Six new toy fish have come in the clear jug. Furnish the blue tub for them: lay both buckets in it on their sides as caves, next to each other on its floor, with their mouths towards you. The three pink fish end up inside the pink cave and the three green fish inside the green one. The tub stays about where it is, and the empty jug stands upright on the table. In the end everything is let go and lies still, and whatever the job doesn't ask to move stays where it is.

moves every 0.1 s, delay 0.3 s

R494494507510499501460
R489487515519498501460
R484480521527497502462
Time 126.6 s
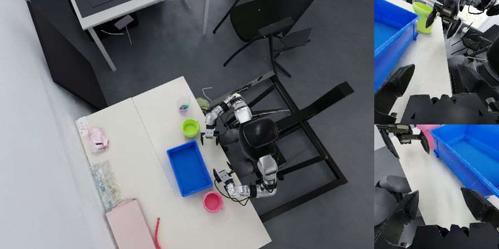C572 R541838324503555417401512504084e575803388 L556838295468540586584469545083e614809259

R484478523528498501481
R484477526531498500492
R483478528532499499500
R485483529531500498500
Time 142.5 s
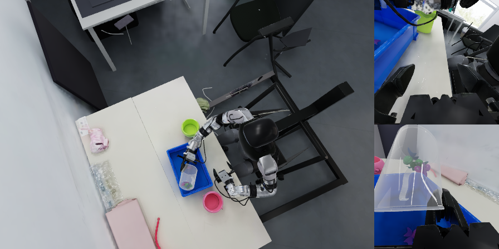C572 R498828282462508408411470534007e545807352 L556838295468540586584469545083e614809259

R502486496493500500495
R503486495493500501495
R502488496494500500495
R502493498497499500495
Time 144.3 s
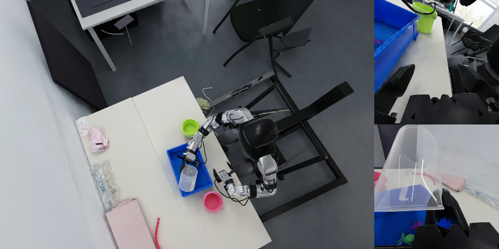C572 R497819279462505408411472535007e543805354 L556838295468540586584469545083e614809259

R501502500529501494495
R500505504532501494495
R498507510535502494495
R494507531536502494495
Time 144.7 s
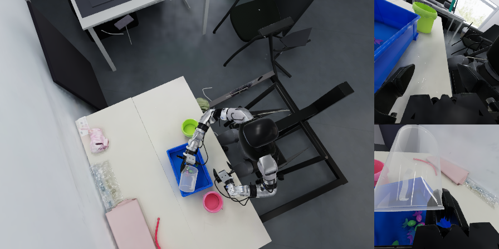C572 R498816279464533413409466525007e537797358 L556838295468540586584469545083e614809259

R492505550537503493495
R488497571536504494495
R490488577534504494495
R490483581530503495495
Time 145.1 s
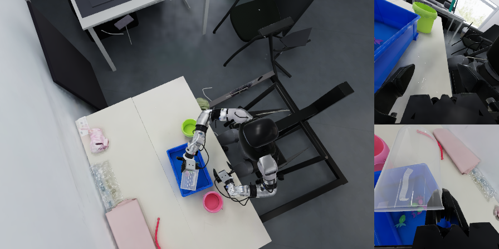C572 R499816283468566431407464509006e531784353 L556838295468540586584469545083e614809259

R490483582529503496495
R488483584527503497495
R488483582526502497495
R487484584526502497495
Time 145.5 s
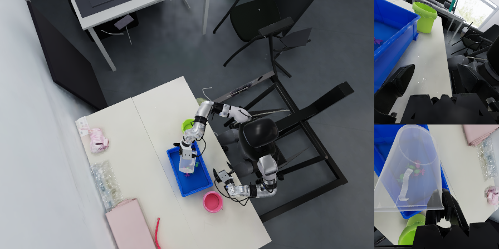C572 R496811308473588462405469496006e530769360 L556838295468540586584469545083e614809259

R486485586526503497495
R486487586526503498495
R487489584526503498495
R488493573523503499495
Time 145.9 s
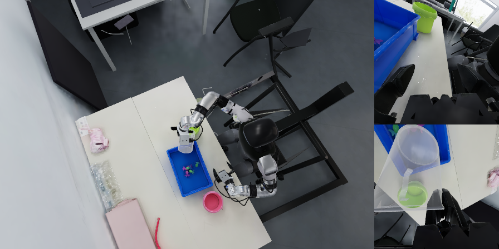C572 R493805334478597489404476486006e535759368 L556838295468540586584469545083e614809259

R489495564520503500495
R491499557518504500495 L488491497492500500460
R492501555517504500495 L476482494485500499460
R493507553518504500495 L467475492478500498460
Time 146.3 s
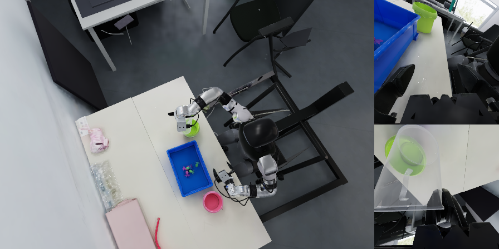C572 R490803359481597515403484479006e538757373 L556838295468540586584469545083e614809258

R493509553518504500495 L466476492476499496480
R493515550518504500495 L465485491474498496492
R493519547517504501495 L464494489473498495500
R494525542516504501495 L460506486470497495500
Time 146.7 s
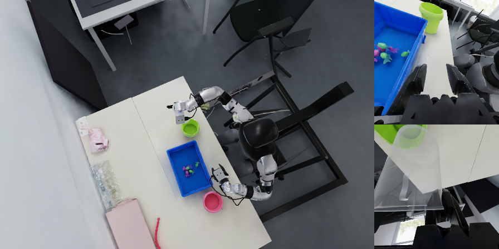C572 R488805374483593533403491476006e538758374 L546831293468555578584479549035e604806254

R495528539516504502495 L454513484467497495500
R495531535516503502495 L453520482466496495500
R495532535517504502495 L453524480466496495500
R495529532515504503495 L460523480470496496500
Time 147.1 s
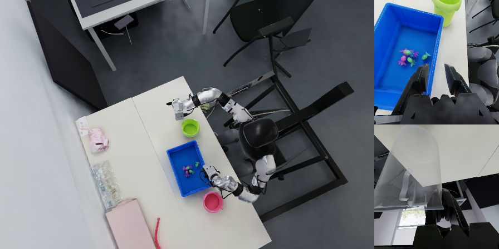C572 R487815386486587548403498475006e536764373 L532827290471577556585494553031e583798252

R495524530513505504495 L466518481475497498500
R496515525509505504495 L479509484485497500500
R497511520507505504495 L488502488492498501500
R497499518505504505529 L494497492497499502500
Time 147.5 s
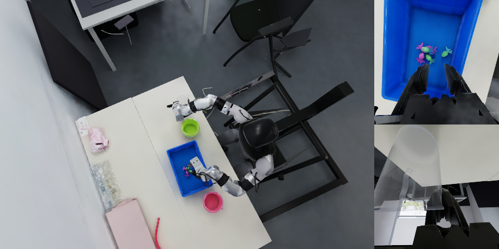C572 R486831392487580559404504473006e533774369 L517834287475594525584508553031e567791260

R499497515504503503529 L494495496498499503500
R501495514504503502522 L494494497498500503500
R500493514505503502505 L494494498498499503500
R500493514504503503500 L495495499
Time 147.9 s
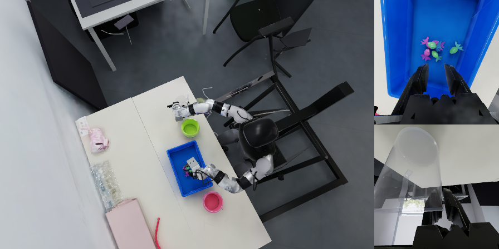C572 R485836394486577562403503475021e532780365 L515837284477596516584511553031e564789263

R500492514504503503500 L497497499
R500494511504503502500 L498498500
R501487503503501501500
R501479497
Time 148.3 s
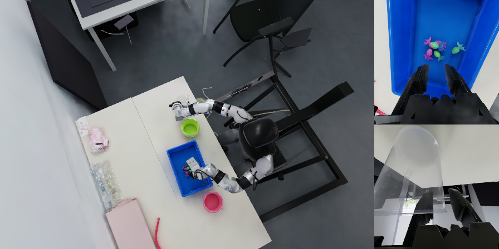C572 R486836395486577562403502476034e533780365 L514836283475596514583514553031e564789263

R502473492
R503476489
R503476489
R503477489
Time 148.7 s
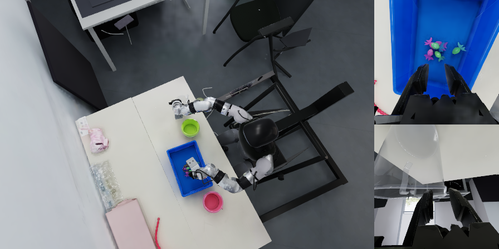C572 R485830396486575564402500478034e533776367 L513835283474596514583514554031e563789264

R502486492
R501494496
hold
hold
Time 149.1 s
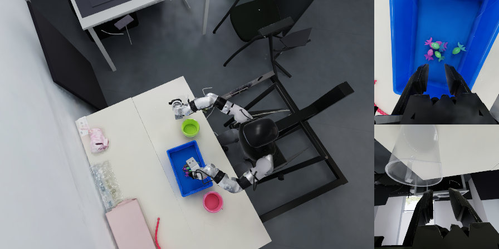C572 R486822393486575565403501478034e534770369 L513835283474596514583514554031e563789264

R499499499
R499499498
R499499498
hold
hold
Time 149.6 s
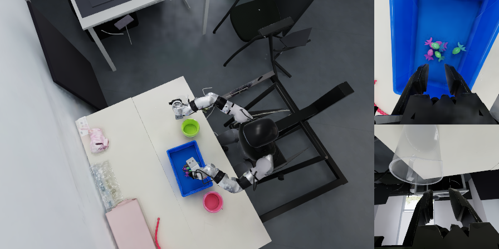C572 R487821393486575565403502477034e534769370 L513835283474596514583514554031e563789264

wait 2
L498503499497510501506
L496507499493520503506
L495510500490528504500
L495512500488531504500
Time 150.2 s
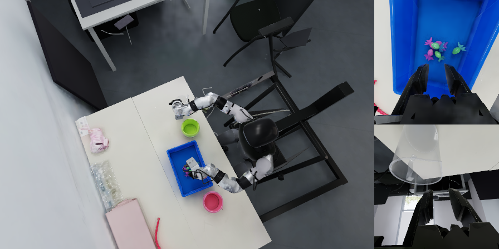C572 R486821392486575565403501477034e534769370 L513835283474596514584515553031e563789263

L495512500488532504500
L495513499488532503500
L496513498488531503500
L495512498488531504500
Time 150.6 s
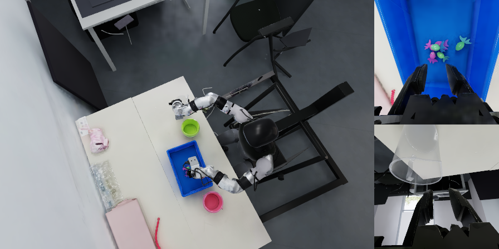C572 R486821392486575565403501477034e534769370 L511838283473596512594524523036e563788263

L495512500488532504500
L495513500488532504500
L496518500491525502500
L496522499493518501500
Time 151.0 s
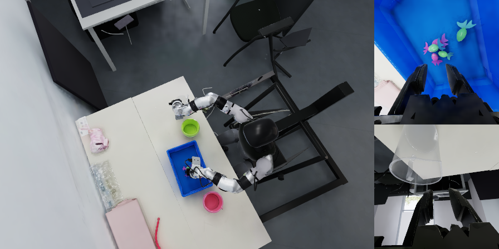C572 R486821392486575565403501477034e534769370 L509842283472596509594529484036e563787264

L496524498496509500500
L497525497498504500500
L499517496
L502510495
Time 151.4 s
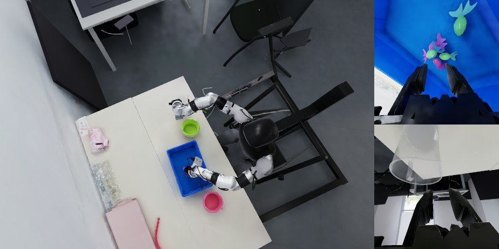C572 R486821392486575565403501477034e534769370 L506847284471595508584530456036e561788267

L503506496
L503505496
L503505496
L503505496
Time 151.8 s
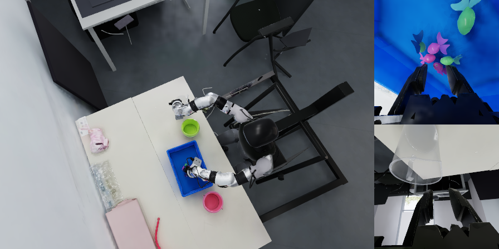C572 R486821392486575565403501477034e534769370 L505851285470595509583530453036e560790271

L503505496
L503505496
L502502498
L500499500
L500499500499499499494
L501500499499499499494
L502501498500499499487
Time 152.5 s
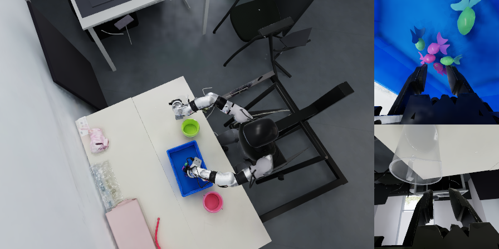C572 R486821392486575565403501477034e534769370 L505851285470595508583530453036e560790272

L502501498500499499487
L502501499500499499487
L502501500500499499488
L501501499500499499490
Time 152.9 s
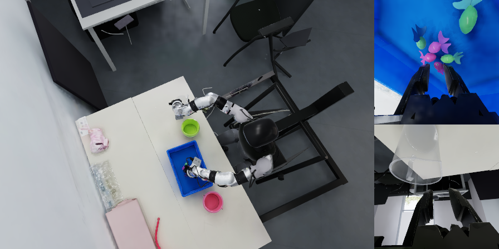C572 R486821392486575565403501477034e534769370 L504850284470595507583530453024e560789272

L501501499500500499490
L501501499500500499494
L501501500500500500494
L503489500500500500494
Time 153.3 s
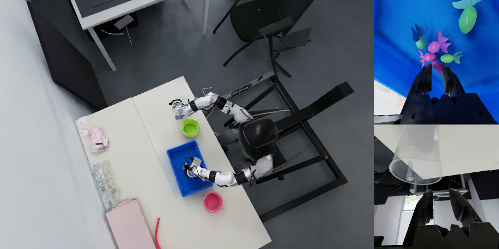C572 R486821392486575565403501477034e534769370 L504850284470595507583529453018e560789272

L505476498500500500504
L505463501
L502456508
L501461509
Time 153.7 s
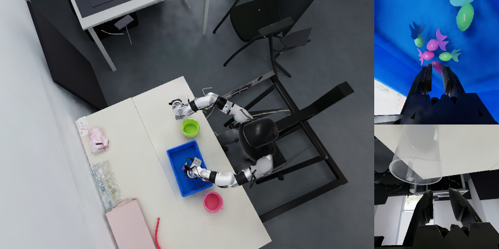C572 R486821392486575565403501477034e534769370 L505849282471596505584528454018e560788270

L500468506
L500481505
L499489504
L498495504
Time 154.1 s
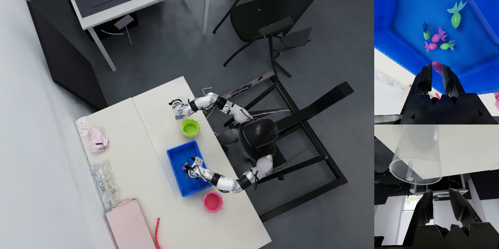C572 R486821392486575565403501477034e534769370 L506836283471596505584528453018e561783263

L498496503
L497496502
L497496502
L498497502
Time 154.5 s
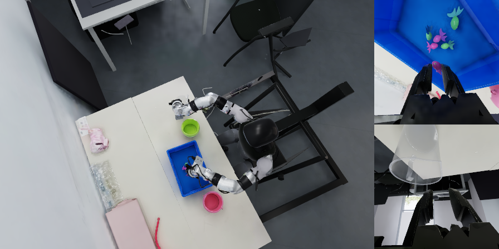C572 R486821392486575565403501477034e534769370 L507833283472596506584527453018e561781262

L499498501
hold
hold
hold
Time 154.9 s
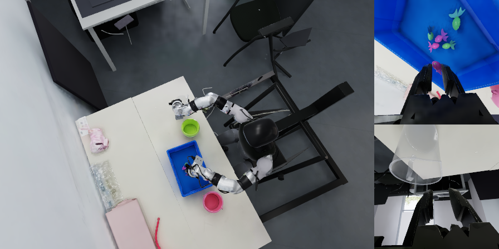C572 R486821392486575565403501477034e534769370 L506833284471595506584529454018e561781262

R506502483495504498500 L510497488500499497500
R511504466490508497500 L521494475499498495500
R515507454486510496500 L529492468499498493500
R517508451485510495500 L532493471499499492500
R517507452485510495500 L531493474500500492500
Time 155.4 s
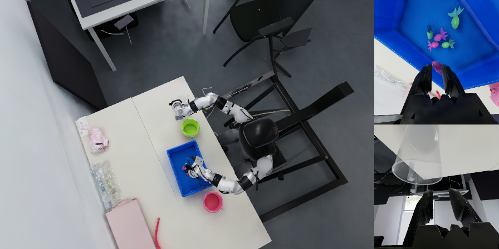C572 R487821390488576564402502479034e533768369 L508832281472596506585528454018e563781261

R516506452485510496500 L530493473500500492500
R516506452485510496500 L530493472500499492500
R517506451484510496500 L531493471499499492500
R517506450484510495500 L536496465499499492500
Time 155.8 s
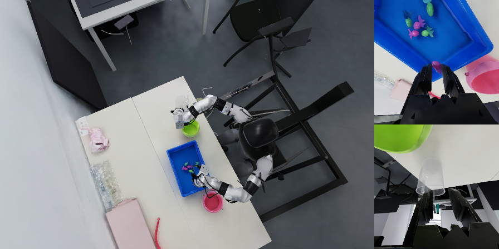C572 R492823374499586552401504490034e532768365 L518828269480598503588520457018e570778251

R517506450484510495500 L540499461499499491500
R516505450485510496500 L541509459500498490500
R516504452485511496500 L538518462500499490500
R517505451485511495500e497499483 L530520469500499492500e514498495
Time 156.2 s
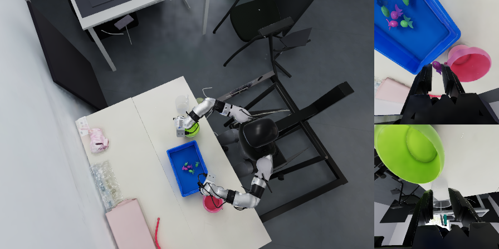C572 R498825359508593537400508501034e531768361 L529826256489599501591511459018e579775245

R517505450484510495500e497500483 L524517474499499494500e510497497
R518505449484511495500 L516512485499499495500
R518505449483512495500 L510508493500499497500
R518507447483511495500 L505505497
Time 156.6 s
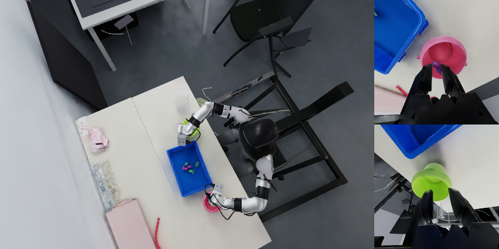C572 R504827342516597519402514510034e529770356 L541830244498600500592502460018e586774242

R517507449484511495500 L504504498
R517512448484511495500 L505504498
R516516447483511495500 L505504498
R516517449484511495500 L503503498
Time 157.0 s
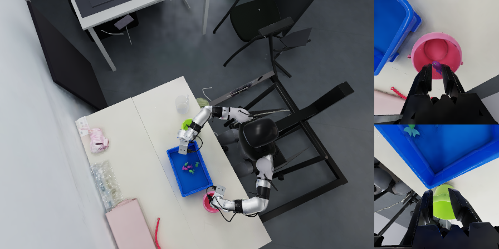C572 R509830326522598500404522520034e529772350 L543831242500600500592500460018e587773242

R514514452484510496500 L501501499
R512511459486509496500
R510509463488507497500
R506504476492504498500
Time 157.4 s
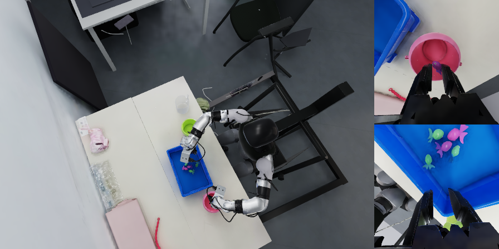C572 R515836309526595481409531528034e530780344 L544832242501600500592499461018e587773242

R503500487495502499500
R502498495
R503498495
R504498495
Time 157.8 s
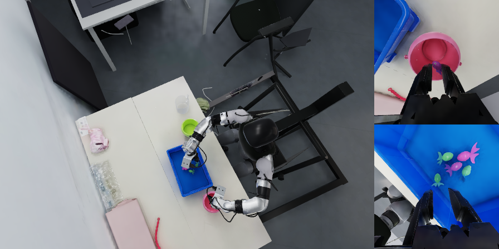C572 R518840300526591469412536532034e532785340 L544832241501600500592499461018e587773242

R504499495
R503499496
R502499497
R501499498
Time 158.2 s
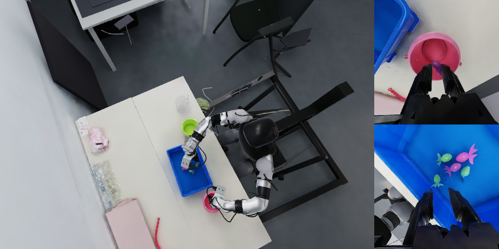C572 R518840299526591468413536532034e532785341 L544832241501600500592499461018e587773242

hold
hold
hold
hold
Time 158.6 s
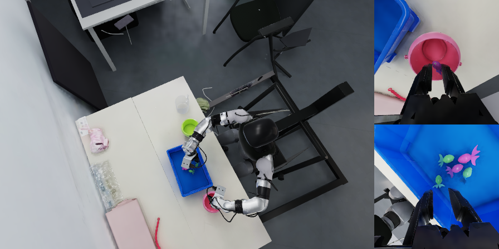C572 R519840299527591467413537531034e532785340 L544832241501600500592499461018e587774242

hold
R503509495500499500500 L499514500
R505518489500498500500 L497528500
R505524490 L496536498
R502526496 L497535494
R500525500 L499530494
R501524499 L500527494
R498517502502500502494 L500515495498500500514
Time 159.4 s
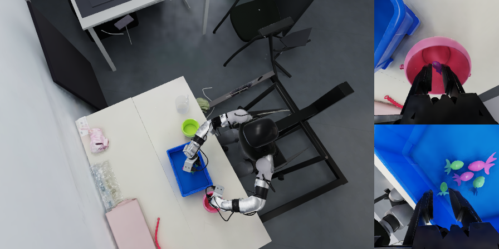C572 R521844294529589466412539528034e534787336 L543841243501600502592500461018e585778243

R498510504502500501494 L500507495498500500513
R497505506502500501487 L500501495498500500508
R499503505502500501487 L500500497
R499502504502499501487 L500500498
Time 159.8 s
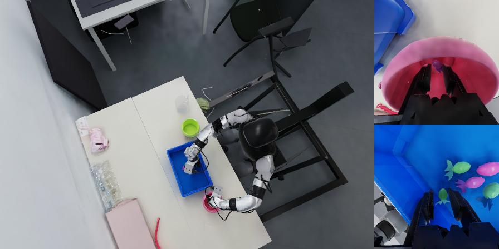C572 R522850292529590466412539529031e536790332 L543849243501600502592500461025e582782245

R499502504502499501489 L501500498
R499503503502500500491 L501500497
R499502503501500500491
R499502503501500501495
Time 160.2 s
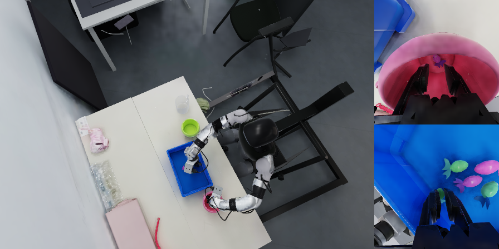C572 R522851293528590466412538529016e536790332 L543850242501600501592499462029e582782245

R500502503501500501495
R498489505501501500494 L499486500
R495477507501501500504 L499473500
R497462504 L499462502
